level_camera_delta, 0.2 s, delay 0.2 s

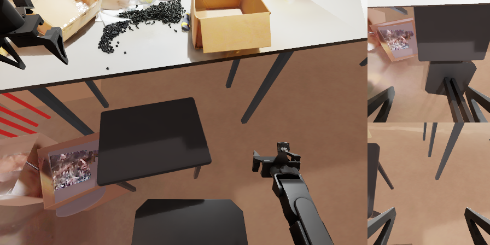R 316 590 203, 11 56 82, 99 -14 -4, 99. L -350 273 330, 0 100 0, 99 0 17, 100. Base. Camera 455, -1 87 50, 100 1 0

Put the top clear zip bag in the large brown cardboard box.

L500500500500500500499 B519505490
